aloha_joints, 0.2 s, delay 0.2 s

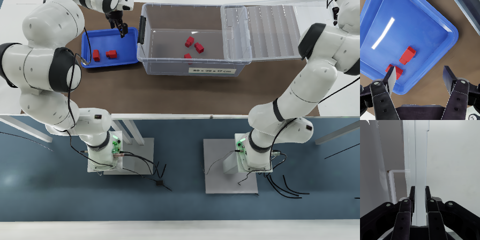R joints -20 17 -16 -87 0 107 -35, 549 -793 239, 0 -9 -100, 0 -100 9, 18. L joints -2 -8 -16 -122 6 114 28, 500 319 203, 1 14 -99, -70 -71 -10, 70. Camera -306 4 1070, 36 -1 -93, 1 -100 1
[-0.037, -0.143, -0.282, -2.122, 0.101, 1.987, 0.484, 0.79, -0.357, 0.295, -0.284, -1.519, 0.003, 1.871, -0.613, 0.20]

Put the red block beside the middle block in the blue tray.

[-0.131, -0.008, -0.435, -1.926, 0.051, 1.904, -0.289, 0.79, -0.357, 0.295, -0.284, -1.519, 0.004, 1.870, -0.612, 0.00]
